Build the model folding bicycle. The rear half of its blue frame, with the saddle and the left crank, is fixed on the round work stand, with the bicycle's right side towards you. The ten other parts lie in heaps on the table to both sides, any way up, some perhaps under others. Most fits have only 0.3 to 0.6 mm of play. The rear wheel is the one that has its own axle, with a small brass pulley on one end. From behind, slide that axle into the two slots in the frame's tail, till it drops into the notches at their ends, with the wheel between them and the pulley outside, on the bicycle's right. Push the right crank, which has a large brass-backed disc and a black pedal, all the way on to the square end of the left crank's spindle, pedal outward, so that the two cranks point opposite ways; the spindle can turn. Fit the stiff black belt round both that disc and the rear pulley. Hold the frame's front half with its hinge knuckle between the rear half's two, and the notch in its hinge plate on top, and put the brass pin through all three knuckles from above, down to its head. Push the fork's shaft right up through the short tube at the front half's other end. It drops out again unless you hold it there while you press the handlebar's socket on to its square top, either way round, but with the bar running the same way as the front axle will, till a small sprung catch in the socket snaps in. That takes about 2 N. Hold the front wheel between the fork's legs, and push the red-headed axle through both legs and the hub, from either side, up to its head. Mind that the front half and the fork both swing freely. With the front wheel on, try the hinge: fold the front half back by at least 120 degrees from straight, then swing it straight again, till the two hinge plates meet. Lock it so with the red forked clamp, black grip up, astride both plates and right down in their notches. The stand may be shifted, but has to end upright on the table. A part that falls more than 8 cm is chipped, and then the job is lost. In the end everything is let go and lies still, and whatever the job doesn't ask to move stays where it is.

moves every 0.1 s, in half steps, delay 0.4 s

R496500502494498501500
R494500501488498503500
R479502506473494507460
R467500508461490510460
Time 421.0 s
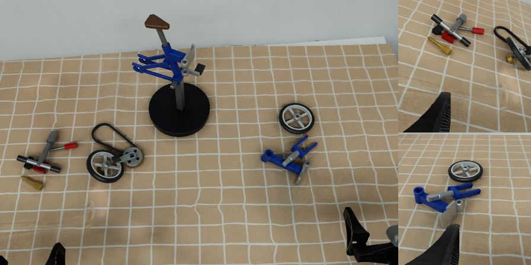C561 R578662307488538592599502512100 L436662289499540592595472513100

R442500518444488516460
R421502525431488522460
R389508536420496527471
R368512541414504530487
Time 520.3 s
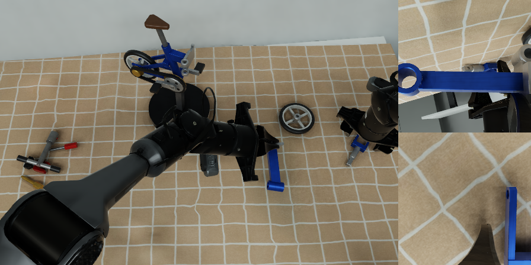C561 R593692357516597519582498443057 L540672343575562524491474596005

L496546502
L494542501496496504496
L494538499494496503496
L494534497494496503496
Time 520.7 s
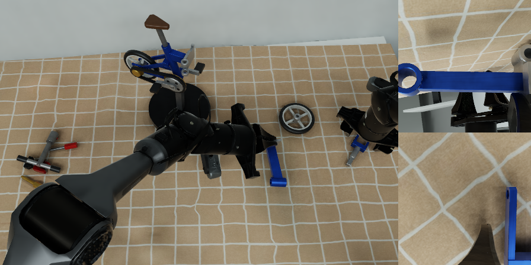C561 R593692357516597519582498443057 L541678347576559526483479596005

L494530495494498503496
L494530495494498503496
L494530495494498503496
L494530495494498501496
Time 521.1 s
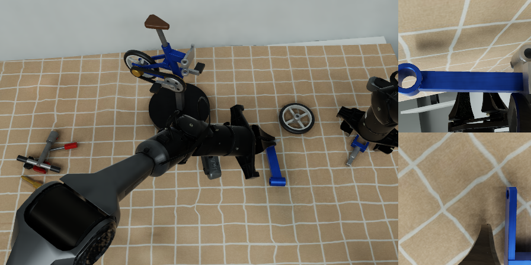C561 R593692357516597519582498443057 L540680348576559528482478596005

L496524496
L496516498
L498506500
hold
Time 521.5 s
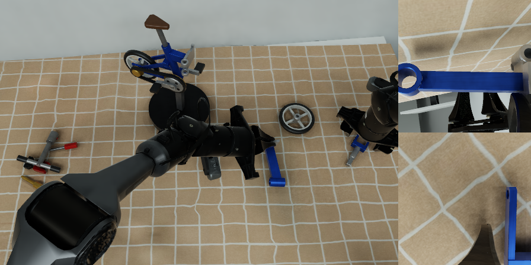C561 R593692357516597519582498443057 L540681348576559527482479596005

hold
hold
L500498502500500500533
L500498502500500500533
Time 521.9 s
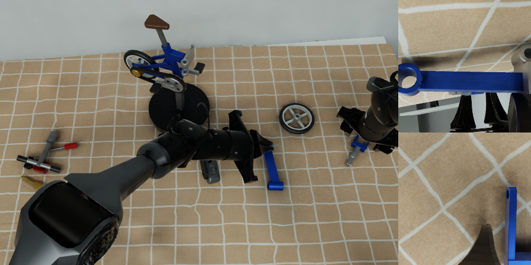C561 R593692357516597519582498443057 L540684347575560527481481596005

L500500500500500500524
L500500500500500502505
hold
hold
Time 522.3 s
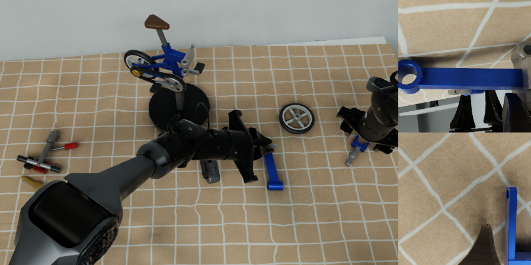C561 R593692357516597519582498443057 L540684347575560527481481596022

hold
hold
hold
hold
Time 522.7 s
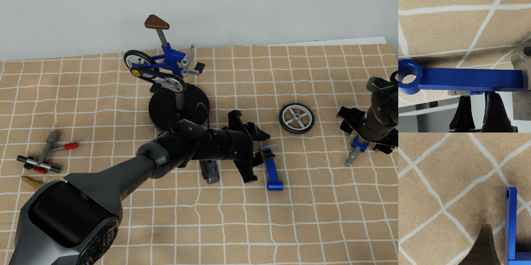C561 R593692357516597519582498443057 L540684347575560527481481596036

hold
hold
R498496500 L498496498
R494492499 L496492498500502498500
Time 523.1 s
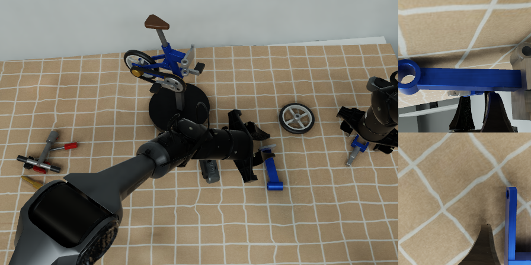C561 R593692357516597519582498443057 L540684347575561527481481596036

R492482497 L491486495
R493472493 L483482492
R483460488504496504478 L465476486502502502500
R472452485507494511478 L452472480504506504500
R441460473520486522488 L426476476505510511495
R414470464529480531500 L406480473506514517495
R386480457545472531500 L381490470507518529500
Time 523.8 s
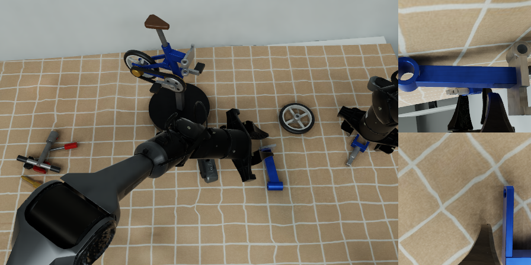C561 R594690356516597519582497443053 L538683347575561527480481596036

R372484457559468527500 L365498469510522535500
R365484450567462514500 L351504465509524543500
R367482447570458500500 L343508464509524547500
R379480448568456486500 L337510461506524551500
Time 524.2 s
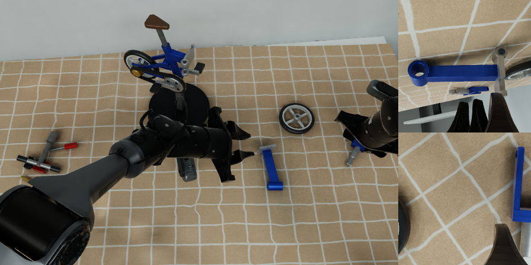C561 R585686350503596528585512449036 L526679345571565527485477596032

R393480452563454475500 L331512461504522553500
R416478460554458464500 L329512460502520555500
R432482464549462457500 L329512460502520557500
R449490470539470456500 L333512461497520558500
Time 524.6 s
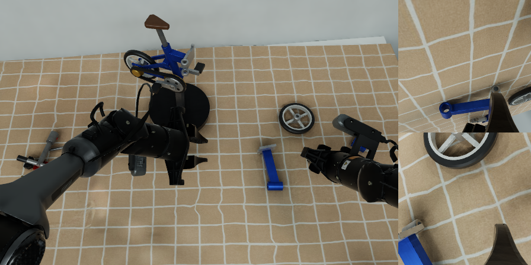C561 R563686340486582556593531478036 L502678342558578524503468595032

R463494476533478459500 L335512461495518560500
R476496483524486468500 L339510462493516562500
R485496488517490476500 L340510460491514561500
R494496495510496487500 L343508462487514561500
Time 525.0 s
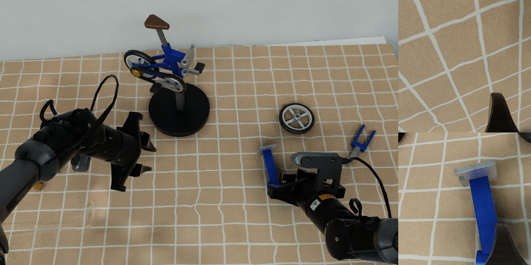C561 R547684332482565573598515510036 L475679338535591522523469592032

R498498500505498493500 L347508463483512558500
L365506465484510553500
L381504466485508547500
L413504472486506535500
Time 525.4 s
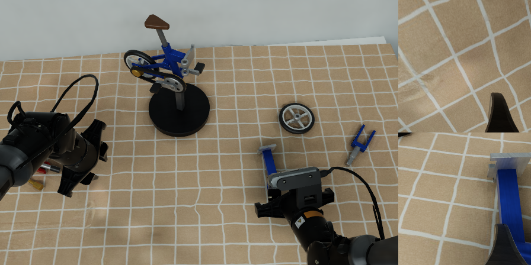C561 R543683329485559580598497521036 L450680334505598519540481589032

L436504477487504525500
L464506480490500515500
L482508482491500507500
L490510483492498503500
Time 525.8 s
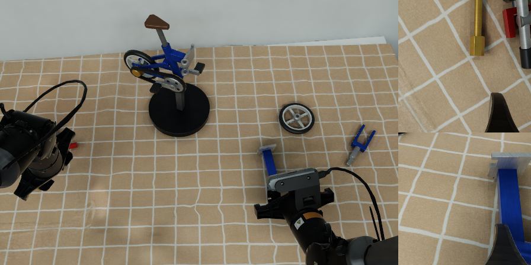C561 R543683329486558580598495521036 L429680330479597514549498587032

L494512483492498503500
L494510483492498501500
L494510483492498501500
L496510485494500501500
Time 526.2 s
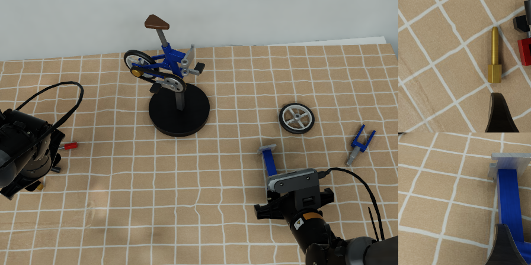C561 R543683329486558580598494521036 L424679330472595513550503586032

L497508490
L499504494
hold
hold
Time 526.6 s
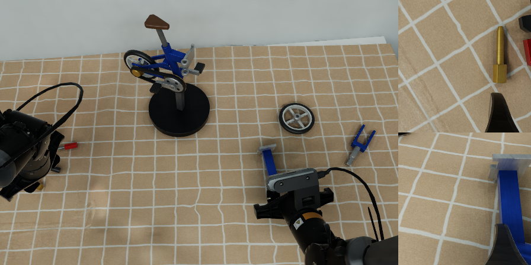C561 R543683329486558580598494521036 L424680329472595511550505587032

hold
R495506511502502500500 L496516504
R491514525504502500500 L493530505
R492518533 L491540509
R492516535 L492538513
R493514529 L494532513506500499500
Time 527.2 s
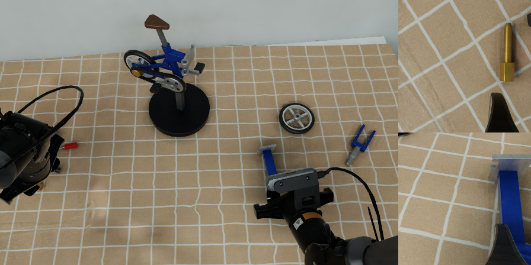C561 R543683329486558580598494521036 L423681327471595509549507587032

R493512525 L494524513506500499500
R496508518 L497518512506498499500
R496508516 L497514512
R498508516 L499516510
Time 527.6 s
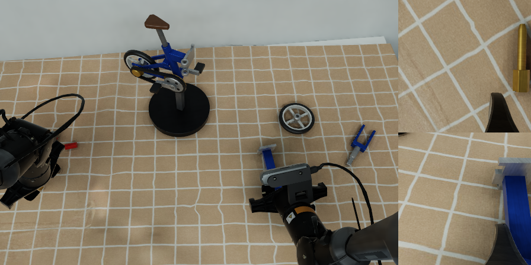C561 R541686334487557581598493520036 L421687327471595506550510586032

R498508518 L499516510
R498508518 L499518510
R499504512 L499512510
R499502508 L501506510
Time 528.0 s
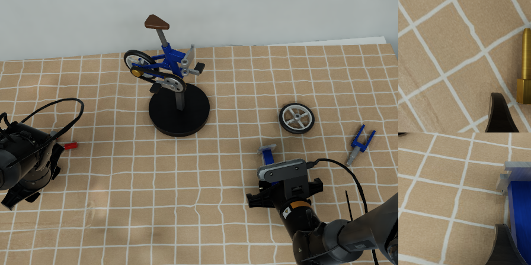C561 R540688336487557581598493521036 L420690327470595507549509586032

R500498504 L501502508
L503500508
L503500508
L503500508
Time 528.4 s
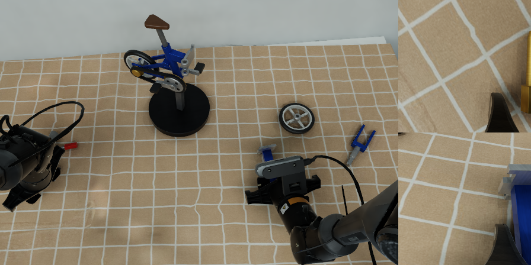C561 R540690338487557581598493521036 L420692327470595507549509586032

L501500506
L502500504
hold
hold
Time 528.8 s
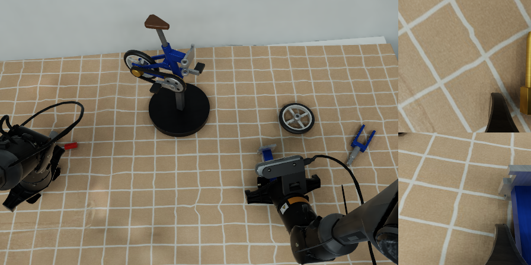C561 R540690339487557581598493521036 L420693328471595508549508587032

hold
R500500500502500502464 L500500500500502500468
R500500500502500502464 L500500500500500500468
R500500500502500500478 L500500500500500500482
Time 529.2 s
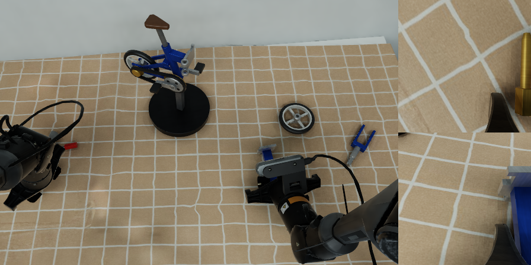C561 R540690339487557581598494521036 L420693328471595509549507587032

R502502498500500498483 L500500500500500500488
R502502498500500498483 L500500500500500500488
R502500498500500500483 L500500500500500500488
R502490498 L500488500
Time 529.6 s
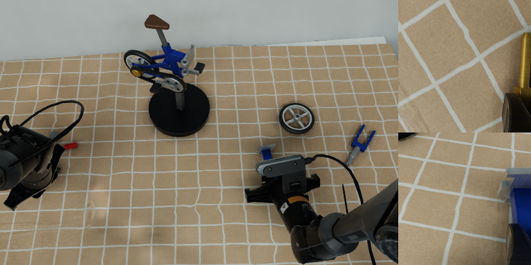C561 R540689339486556582598495521018 L420693329471595509549507587013

R502480498 L500478500
R502462498498500498490 L500458500
R502448498 L500440502
R500452496 L500436502
R496458498 L502444500
R494472499 L502462500
R492482501 L504474500
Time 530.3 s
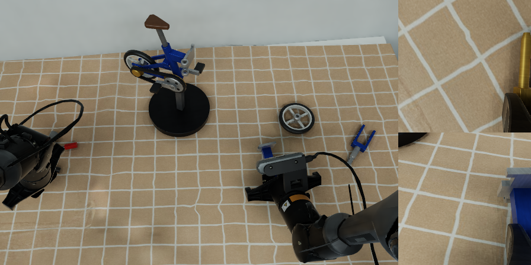C561 R540686339486556582598494521018 L420691328471595509550507586013

R492490501 L504482502
R492490501 L504484502
R492490501 L504484504
R492490501 L504484504
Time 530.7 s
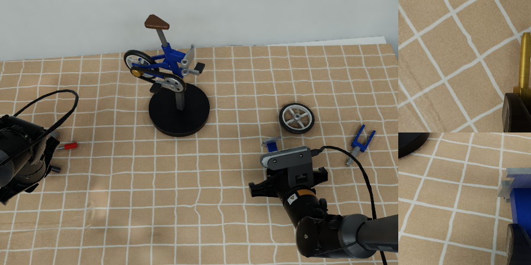C561 R541681339488557581598493520018 L419685328470595509550507586013

R492492501 L502486502
R496496500 L502492500
L500496500
hold
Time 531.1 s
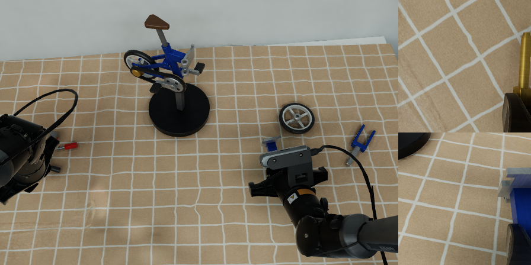C561 R541680339487557581598493520018 L420684329471595509549507587013

hold
hold
R494496501502500504490 L509494505502496496490
R489490505503500510490 L517490508507494493490
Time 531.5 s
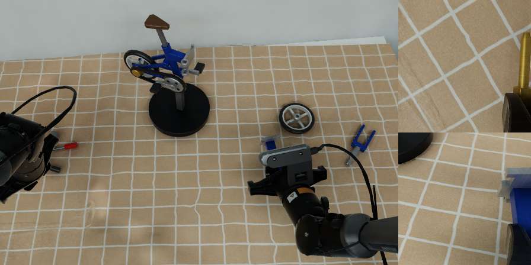C561 R540680339487557581598494520018 L420683329471595510549506587013

R477476509505502529490 L540474519514484481490
R464462514509504543490 L557460527521476470490
R450446518509506563490 L584440542527466455490
R439434525509506578490 L601428548530460445490
R430424528506504591490 L618416556530456435490
R424418528503502599490 L630410559528454427490
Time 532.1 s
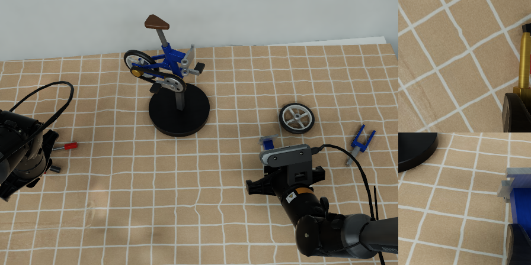C561 R538678339483555582598502520018 L423680331476596512545500589013

R422418527495496600490 L636406562521458420490
R423420525491492600490 L640404562517460417490
R427428524485486593490 L640402562509464417490
R431436520482484587490 L638404562506468416490
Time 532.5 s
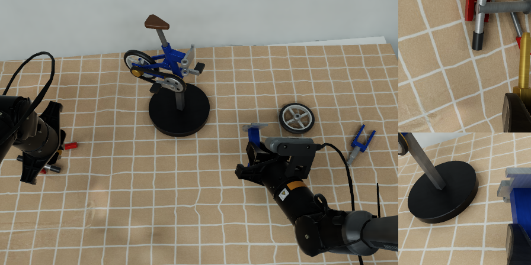C561 R528669342465542584590541516018 L438668339500596526520474594013

R440444517479480576490 L632410559497474417490
R446448516480480568490 L626418557493480419490
R452456515481480558490 L617426552490484424490
R456460513482480550490 L609432549488488430490
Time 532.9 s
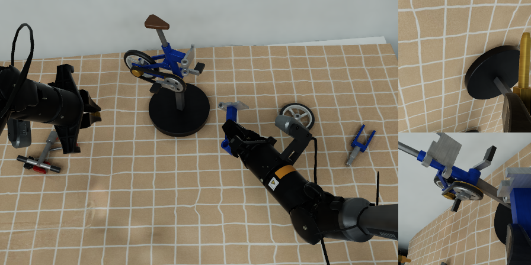C561 R516657346446522581554583514018 L459651350534585540485463591012

R464470516485482541490 L599438546487492436490
R471476521488484531490 L594442543487494440490
R481488524492490519490 L581454535486498448490
R487494527497494512490 L571464530487498454490
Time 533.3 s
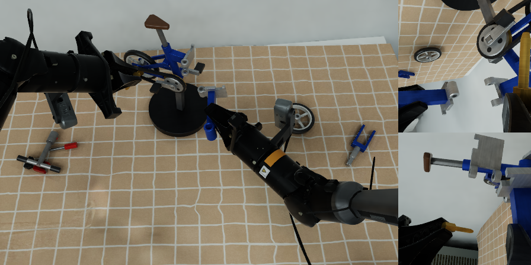C561 R508649349433508573519598506018 L478636359561565546460475588012

R494500521499496506490 L552484524488500466490
R498504518 L538500518491500477490
R499504510 L523512511494500485490
R499502508 L513516508495498491490
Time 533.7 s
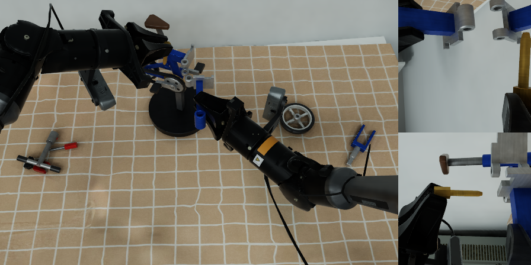C561 R503645352427502568502600500018 L491625366576545546452492587012

R499502506 L509516505
R502502504 L508518503
R502504504 L507518505
R502504504 L507516505
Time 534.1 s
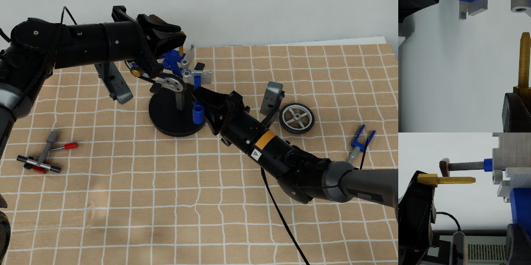C561 R503645354426501568501600500018 L496623368581537545452501587012

R500502504 L506514505
L504510504
L502506502
hold
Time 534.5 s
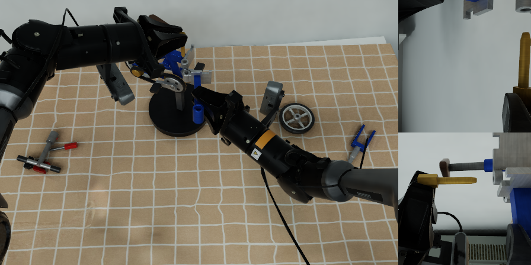C561 R503645354426501567501600500018 L496624368582536544452502588012

hold
hold
hold
R500500502500502498490
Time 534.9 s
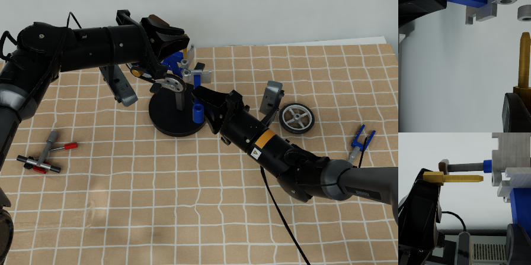C561 R502645355426500567501600500018 L497625369582537544451503587012

R498498504
R498500504
R500502504
R500504502
R500506502
R500506502
R500506502
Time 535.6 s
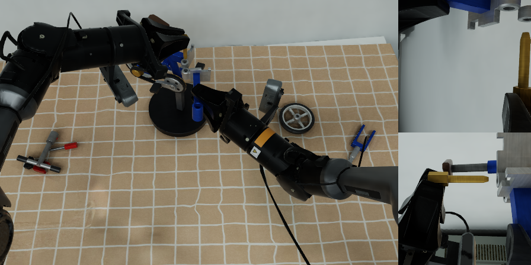C561 R502644355426499567500600501018 L497626369582537544451503587012

R500506502
R500504502
hold
R500500502
R500500504
